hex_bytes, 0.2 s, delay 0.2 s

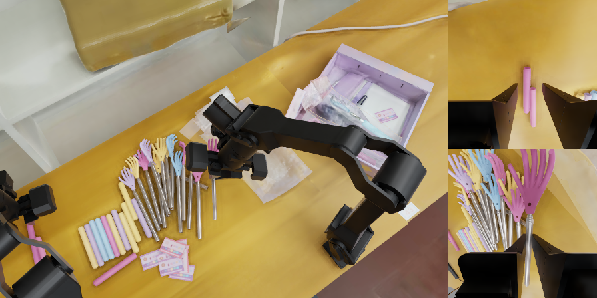R -23 856 367, -43 90 -7, 90 43 6, 6. L -442 868 254, 2 100 -3, 92 -1 39, 34. Camera 917, 0 89 45, 100 0 0

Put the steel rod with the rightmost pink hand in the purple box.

88683865A7D67F57BDFFF800800800800800800995
